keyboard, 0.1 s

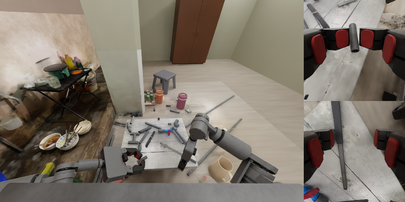R 231 827 318, -2 100 -3, -54 -3 -84, 106. L -72 796 313, 67 66 33, 41 3 -91, 3. Base. Camera 847, 0 63 78, 100 1 0

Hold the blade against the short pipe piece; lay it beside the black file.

R> a7 s6 e1 L> d9 r1 w1 x3
